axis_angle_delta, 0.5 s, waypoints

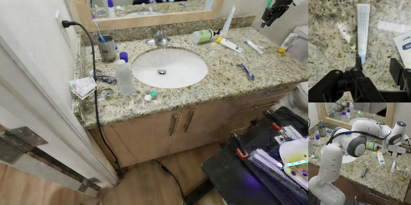R 539 -398 141, 10 -2 -99, 15 99 -1, 44. Camera 144 570 509, 51 -34 -79, -52 -86 3

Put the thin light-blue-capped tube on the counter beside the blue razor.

position: 2.4 -1.7 -9.5; rotation: 0.29 0.57 0.77 2.1; gripper: 4.4
